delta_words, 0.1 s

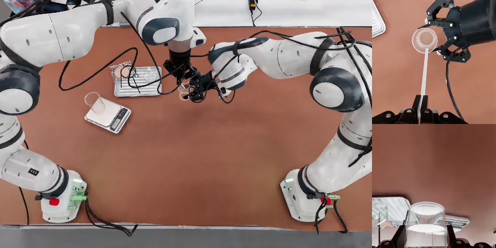R -2 961 629, -76 65 -1, 1 0 -100, 55. L -26 782 564, -3 99 -11, 94 -1 -35, 5. Camera 1105, 0 90 43, 100 0 0

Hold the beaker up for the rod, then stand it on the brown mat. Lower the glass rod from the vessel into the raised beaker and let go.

R right 2 down 1 away 1 tipaway 0 close 40 L right 3 up 1 away 9 tipaway 2 ccw 2 close 5
